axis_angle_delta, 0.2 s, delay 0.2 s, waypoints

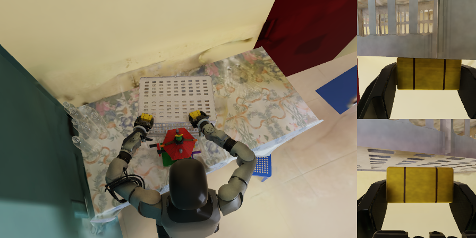R 440 -71 196, 82 31 -47, -34 94 3, 56. L 438 180 184, 88 -26 -41, 29 96 1, 56. Camera -43 47 1163, 43 -3 -90, -6 -100 0

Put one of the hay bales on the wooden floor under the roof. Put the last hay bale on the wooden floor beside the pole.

right position: 0.1 0.0 1.4; rotation: 0.11 -0.66 -0.74 0.4; gripper: 1.5
left position: -0.1 0.1 1.1; rotation: -0.44 0.15 -0.89 0.5; gripper: 1.5
